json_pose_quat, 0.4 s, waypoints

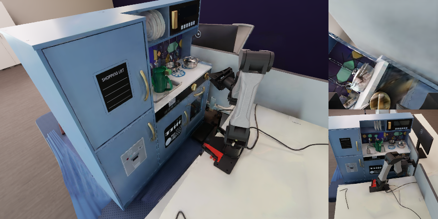R 272 -308 125, 89 -45 8, -15 -45 -88, 45. Camera -58 464 599, 51 -56 -65, -77 -64 -6
{"arm": {"position": [0.272, -0.308, 0.125], "rotation": [0.223, -0.486, 0.476, -0.699], "gripper": 0.045}}

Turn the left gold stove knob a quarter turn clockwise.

{"arm": {"position": [0.240, -0.270, 0.126], "rotation": [0.174, -0.564, 0.395, -0.704]}}
